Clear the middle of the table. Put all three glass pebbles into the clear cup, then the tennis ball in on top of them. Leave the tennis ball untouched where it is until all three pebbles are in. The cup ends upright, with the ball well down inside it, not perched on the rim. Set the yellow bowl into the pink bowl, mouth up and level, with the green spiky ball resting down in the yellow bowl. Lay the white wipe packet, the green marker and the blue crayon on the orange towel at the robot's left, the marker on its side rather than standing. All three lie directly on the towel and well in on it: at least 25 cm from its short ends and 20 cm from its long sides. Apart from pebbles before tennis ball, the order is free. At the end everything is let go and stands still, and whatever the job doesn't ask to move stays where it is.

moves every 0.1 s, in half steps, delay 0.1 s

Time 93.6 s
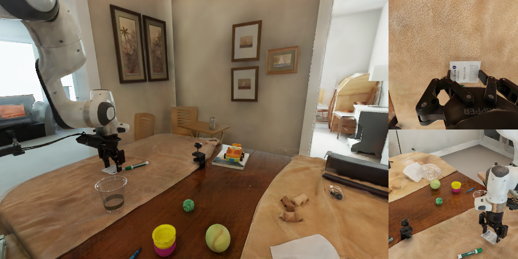C516 R412601441500600503413498550076e411459351

R492510506494502500490
R493514502494502500490
R495512503494502500490
R497506503
hold
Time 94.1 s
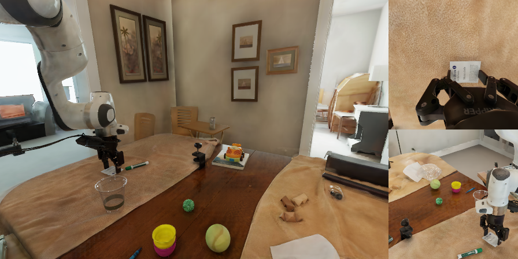C516 R410603442499600503413498550076e412461352

hold
hold
hold
hold
hold
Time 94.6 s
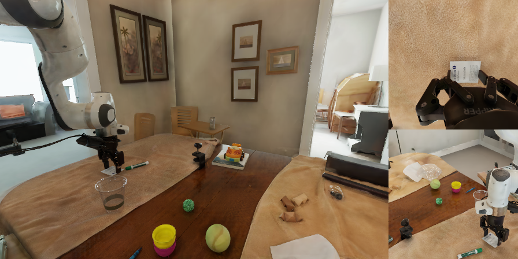C516 R410603443499600502413498550076e412461353

hold
hold
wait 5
R500516500
R500532500
R499540502
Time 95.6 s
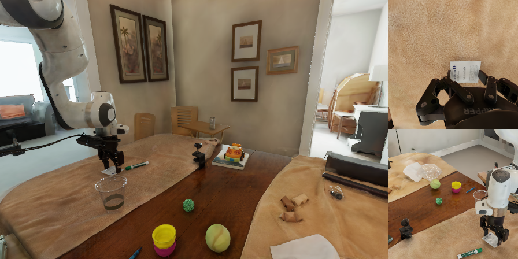C516 R410604442499600500414500550076e411462354

R498542506
R499532510
R498522514506500500490
R500512515506500500514
R500504513506500500513
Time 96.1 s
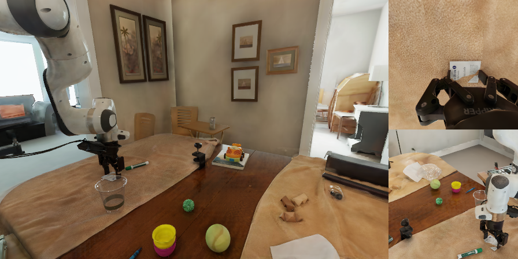C516 R410610441499600498414501551076e412465356

R500502513506498500513
R499502510506498500506
R499502508506498500500
R499502508506500500500
R499502508506500500500
R499502508506500500500
R499502508506500500500
R498502508506500500500
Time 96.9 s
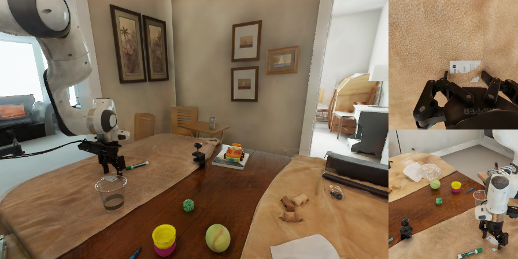C516 R410610442500600498414501551089e412465357

R498502506
R503482497
R511462491
R535454475
R558450457
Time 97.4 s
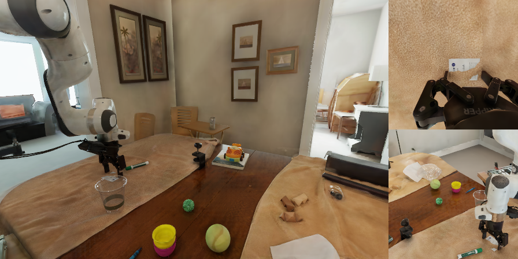C516 R411609443500600500414500551089e412465356

R572456437
R579462424
R575466421
R569468421
R564470424501496504500
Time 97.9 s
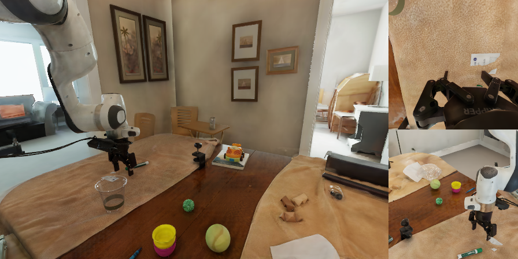C516 R426604436502600500415502552089e416461350

R561470427503496505500
R560470429503496505500
R562470430503496505500
R564470430503498505500
R564472430
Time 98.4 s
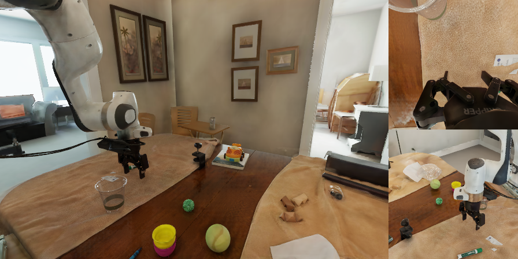C516 R440602427502600499415502552089e419457344

R564472430503496505469
R564474430503496503469
R564474432503496503472
R564474432503496503482
R564474432503498503491
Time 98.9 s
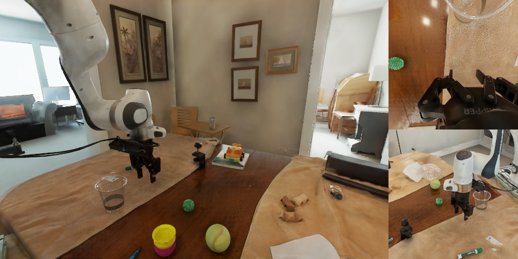C516 R456599415501600499415501552063e422455337

R564474430
R566474431
R564474430
R564474432
R564474432
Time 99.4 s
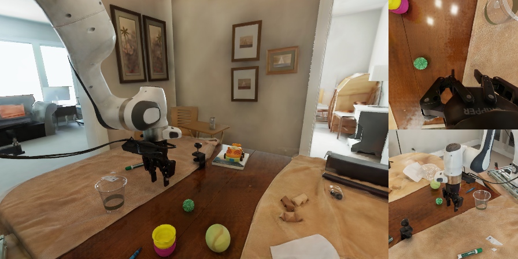C516 R472597405501600500415501553058e425453331

R564474432
R563474434
R562476436
R556478442
R542480454500496506500
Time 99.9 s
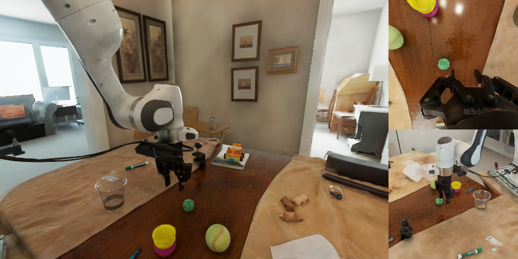C516 R485595396502600501415501553058e427453327

R533484462500496506500
R525488468500496506500
R521490473500498506500
R516494476500498506500
R513494479500496506500
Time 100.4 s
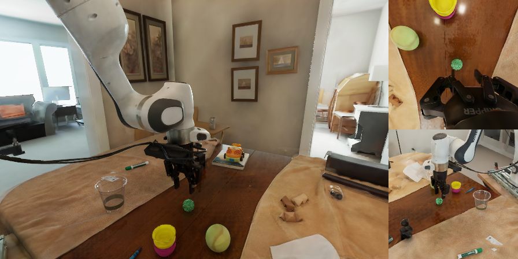C516 R494594389503600501415502553058e429453324

R510496482500496506500
R507502485500496506500
R504508487499496508500
R504514489499496508500
R503514490500496506500
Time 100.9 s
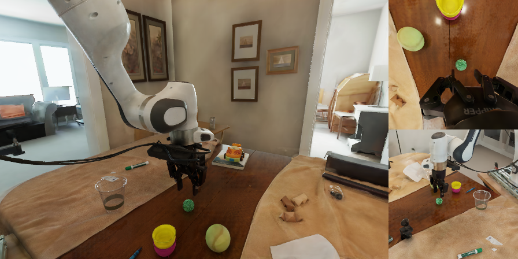C516 R497594387503600500415502553058e430453324

R502510492500496506500
R502504494500496506500
R501500496501496504500
R499498496501496504500
R498498493501496504500
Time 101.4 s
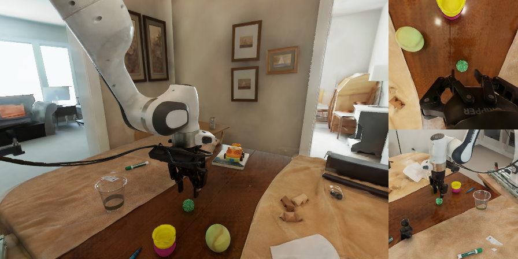C516 R497595386502600500416502553058e431454324

R498498493501496504500
R498498493501496504500
R498498493501496504500
R498498493501496504500
R497498495
R497498497
R496498501
R495498503
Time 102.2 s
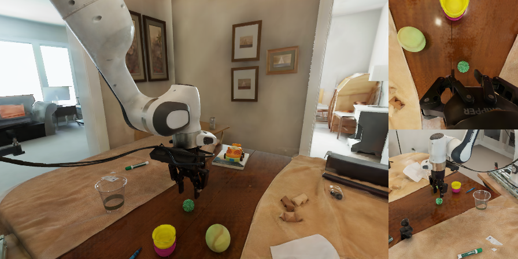C516 R498595385501600500415501552058e431454324

R494498505
R495498503
hold
hold
hold
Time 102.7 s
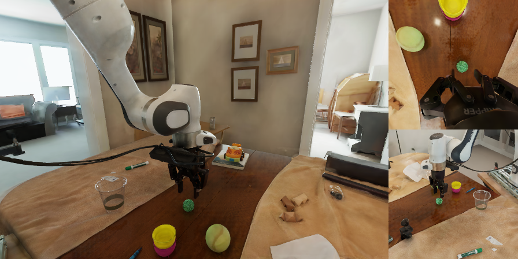C516 R497595385500600500415500552058e432454324

hold
R500518500
R501538503
R503552503
R507562504
R513558506
R515552505
R517540505502500494500
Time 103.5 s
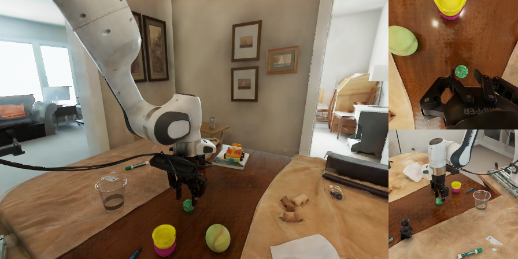C516 R495603385497600500415497552058e436457325

R517528505501500492500
R515516507501500492460
R515510505501498492460
R513508504501498492460
R513506504501498492460
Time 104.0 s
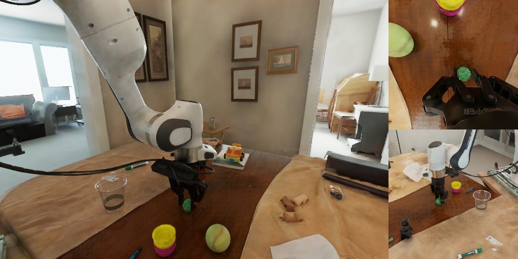C516 R496606385496600500415496553041e438459326

R511508504501498492464
R511508504501498492471
R511508504501498492471
R511508504501498492471
R511508504501498492490
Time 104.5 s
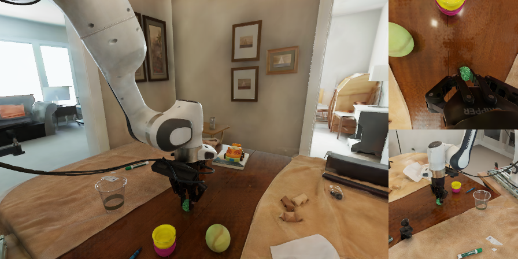C516 R496606385496600500415497552029e438460326

R510508503500500494490
R506506502
hold
R499480496
R499458491
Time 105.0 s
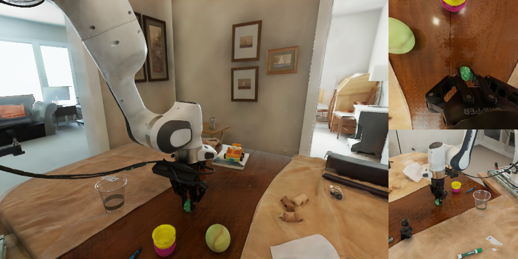C516 R497607386498600501414498551029e438460327

R489444467
R478434445
R463432419
R451434405499504502490
R444436400
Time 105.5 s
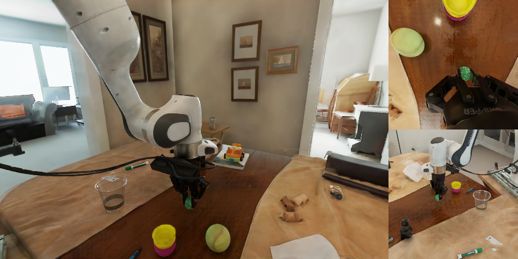C516 R498601381501600501415501552029e434456324

R441438402
R440440403
R440442403501502503490
R442446406
R444450413
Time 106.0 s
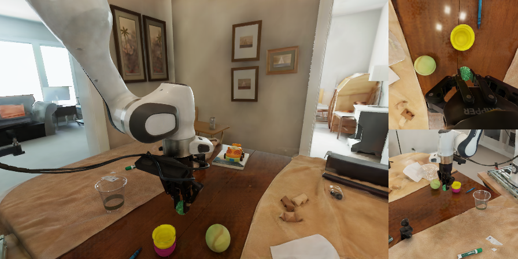C516 R492593365500600500416500554029e423447316

R450458427
R453466437
R459472445
R461476452
R466480456
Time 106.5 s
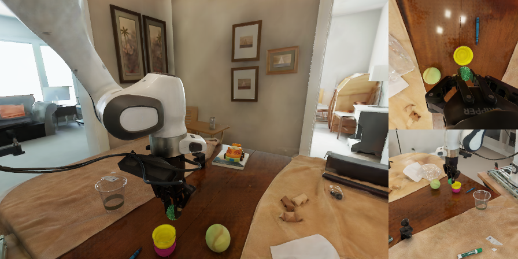C516 R488588355501600500416500555029e414443312

R468482461
R472484464
R475490467
R476496469
R477500472
